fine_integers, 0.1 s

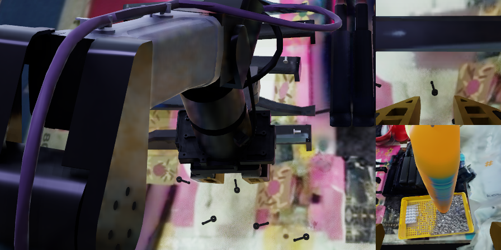R 191 -218 311, 83 0 -56, 0 -100 -1, 93. L 288 120 32, 6 -1 -100, 2 -100 1, 25. Camera -109 2 714, 55 22 -81, 12 -98 -18
19114,-21786,31116,-27687,132,-14641,9296,28820,12029,3179,31297,377,874,2535

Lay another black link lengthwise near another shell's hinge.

19110,-21771,31126,-27681,127,-14647,9300,28662,12191,2469,31392,383,633,2596
